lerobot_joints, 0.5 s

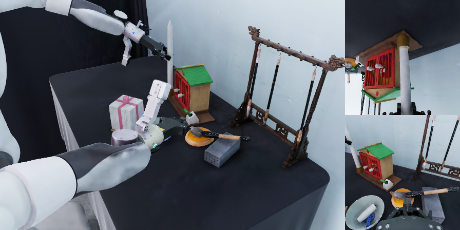R joints 22 62 -54 -101 57 -9 -8, 519 -197 150, 86 47 -21, 48 -88 1, 0. L joints -87 42 114 -56 91 -1 26, 670 210 190, 64 -59 -49, 68 73 1, 23. Camera 178 -813 621, 38 75 -54, 90 -45 0
{"right_j1.pos": 22.4, "right_j2.pos": 62.4, "right_j3.pos": -54.3, "right_j4.pos": -101.2, "right_j5.pos": 57.3, "right_j6.pos": -9.4, "right_j7.pos": -7.7, "right_grip.pos": 0, "left_j1.pos": -87.2, "left_j2.pos": 41.9, "left_j3.pos": 113.9, "left_j4.pos": -55.7, "left_j5.pos": 91.0, "left_j6.pos": -0.9, "left_j7.pos": 26.4, "left_grip.pos": 33}

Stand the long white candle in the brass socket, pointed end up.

{"right_j1.pos": 22.4, "right_j2.pos": 62.4, "right_j3.pos": -54.3, "right_j4.pos": -101.2, "right_j5.pos": 57.3, "right_j6.pos": -9.4, "right_j7.pos": -7.7, "right_grip.pos": 0, "left_j1.pos": -86.8, "left_j2.pos": 41.4, "left_j3.pos": 114.0, "left_j4.pos": -55.0, "left_j5.pos": 90.9, "left_j6.pos": -1.3, "left_j7.pos": 26.6, "left_grip.pos": 66}
